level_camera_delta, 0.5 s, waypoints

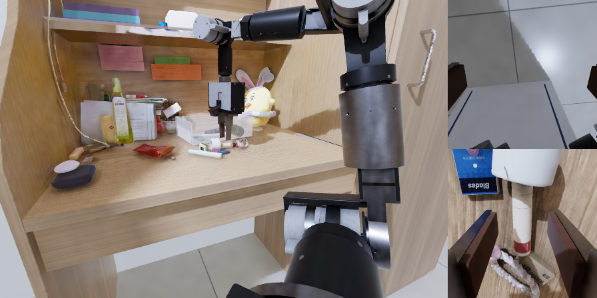R 3 168 671, 0 100 0, -52 0 85, 31. L -355 315 -153, -3 100 -5, 28 -4 -96, 74. Base. Head -62 17. Camera 215, 0 31 95, 100 1 0

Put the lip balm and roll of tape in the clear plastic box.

R500530500500500500498 L500500500500500500500 B500500500 E501500
